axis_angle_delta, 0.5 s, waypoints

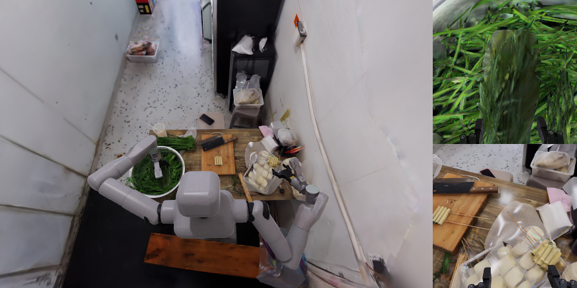R 265 -435 288, 74 33 -58, 41 -91 1, 70. L 332 325 122, -19 -1 -98, -29 96 5, 69. Camera -101 -38 1332, 46 -1 -89, -1 -100 1

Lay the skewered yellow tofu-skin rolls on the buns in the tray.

left position: 1.9 0.0 6.5; rotation: 0.05 -0.95 -0.32 0.6; gripper: 7.0
